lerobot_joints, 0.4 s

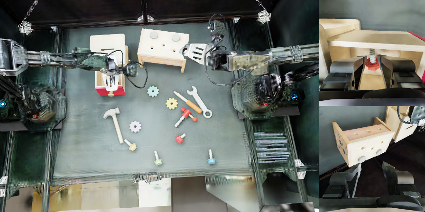R joints -2 -28 38 -45 54 119, 122 -153 237, 58 47 -67, -3 83 56, 43. L joints 14 6 30 12 52 4, 115 153 50, 16 -1 -99, -99 -3 -16, 19. Camera -308 -23 995, 29 -2 -96, -6 -100 0
{"right_j1.pos": -1.6, "right_j2.pos": -27.7, "right_j3.pos": 37.9, "right_j4.pos": -45.0, "right_j5.pos": 53.6, "right_j6.pos": 118.7, "right_grip.pos": 68, "left_j1.pos": 13.6, "left_j2.pos": 5.7, "left_j3.pos": 30.2, "left_j4.pos": 11.8, "left_j5.pos": 51.9, "left_j6.pos": 4.3, "left_grip.pos": 30}

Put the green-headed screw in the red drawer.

{"right_j1.pos": -1.9, "right_j2.pos": -26.0, "right_j3.pos": 38.5, "right_j4.pos": -44.6, "right_j5.pos": 53.5, "right_j6.pos": 118.6, "right_grip.pos": 68, "left_j1.pos": 10.5, "left_j2.pos": -1.8, "left_j3.pos": 22.6, "left_j4.pos": 7.9, "left_j5.pos": 66.8, "left_j6.pos": 15.1, "left_grip.pos": 31}
